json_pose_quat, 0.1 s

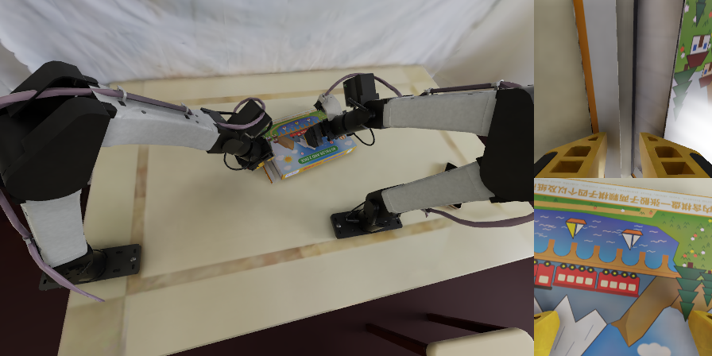R 305 -293 54, 49 20 -85, 41 -91 2, 94. L 234 -96 27, 15 -52 -84, 22 -81 54, 22. Camera -86 0 567, 42 -15 -89, -17 -98 8
{"right": {"position": [0.305, -0.293, 0.054], "rotation": [0.050, -0.939, -0.202, -0.273], "gripper": 0.094}, "left": {"position": [0.234, -0.096, 0.027], "rotation": [0.279, 0.951, 0.130, 0.042], "gripper": 0.022}}

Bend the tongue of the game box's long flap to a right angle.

{"right": {"position": [0.293, -0.291, 0.041], "rotation": [0.053, -0.944, -0.211, -0.249]}, "left": {"position": [0.233, -0.088, 0.024], "rotation": [0.282, 0.950, 0.130, 0.043]}}
